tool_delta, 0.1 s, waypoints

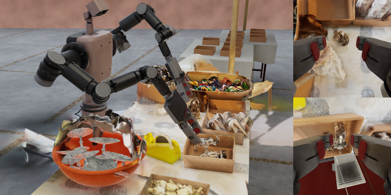R 258 763 1513, 57 82 5, 25 -23 94, 68. L 259 720 1966, 45 88 -14, -30 0 -95, 106. Camera 846, 0 34 94, 100 0 0

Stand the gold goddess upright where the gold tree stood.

R489504485500500501501 L500499500500500500500
